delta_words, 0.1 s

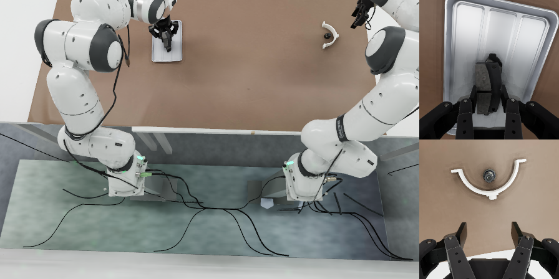R 660 940 845, 0 100 0, 24 0 97, 65. L -202 1043 825, 1 100 0, 98 -1 21, 39. Camera 1069, 1 96 29, 100 -1 0

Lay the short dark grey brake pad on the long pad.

R right 0 open 1 L left 1 up 3 near 3 tipaway 0 close 39
